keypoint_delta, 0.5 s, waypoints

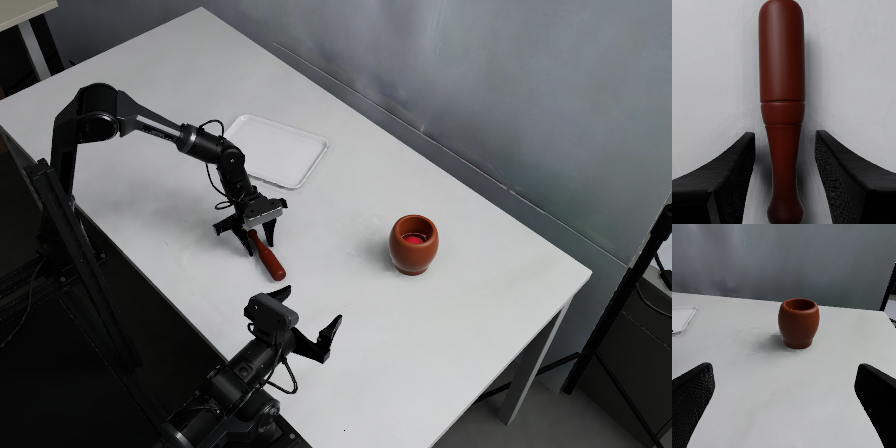R -45 951 623, 55 20 81, 83 0 -56, 100. L -169 1111 888, 19 91 -38, -87 -3 -50, 42. Camera 1132, 0 76 65, 100 0 0

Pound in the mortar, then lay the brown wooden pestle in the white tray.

L498503500505501504497500500
